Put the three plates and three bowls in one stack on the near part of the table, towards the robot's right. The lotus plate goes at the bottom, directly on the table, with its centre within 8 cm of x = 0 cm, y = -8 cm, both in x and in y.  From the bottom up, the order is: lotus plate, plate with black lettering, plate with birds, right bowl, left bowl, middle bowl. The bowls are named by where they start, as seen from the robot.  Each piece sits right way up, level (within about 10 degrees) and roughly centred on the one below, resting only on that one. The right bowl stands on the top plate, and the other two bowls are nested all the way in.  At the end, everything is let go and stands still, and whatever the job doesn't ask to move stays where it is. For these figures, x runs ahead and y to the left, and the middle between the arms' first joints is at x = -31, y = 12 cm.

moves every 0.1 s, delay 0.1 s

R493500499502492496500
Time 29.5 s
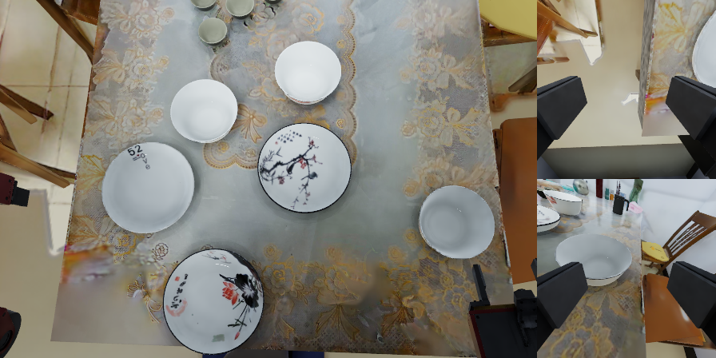C574 R589669259499538593596473512078e591634126 L377665284503600504600497498078e373644237

R486500498504484491500
R482502497505478486500
R477502497507473484500
R476502496507472483494
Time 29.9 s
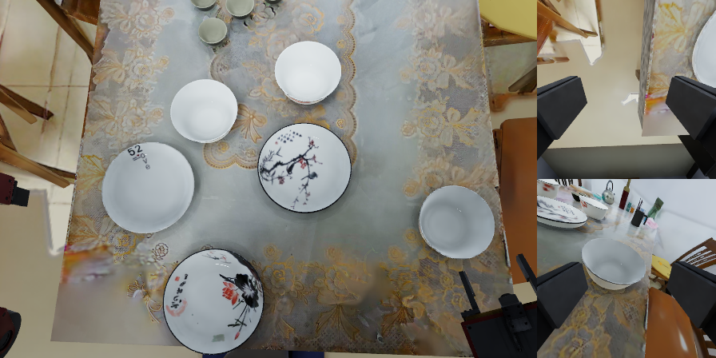C574 R580669259474531591581455538078e603633128 L377665284503600504600497498078e373644237

R476502496507472483494
R475502496508471483495e541501525
R475502497508471483500e536503530
R477502498508472483500
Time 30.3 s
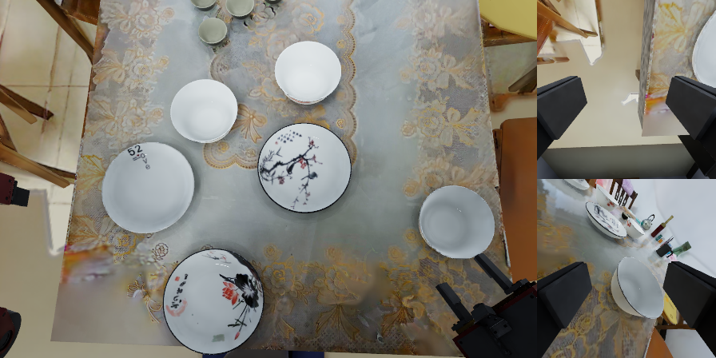C574 R568669257444532577544433560069e623632139 L377665284503600504600497498078e373644237

R475501498508472483500
R473501498508472483494
R472501497508471483494
R472501497509471483495e524499559
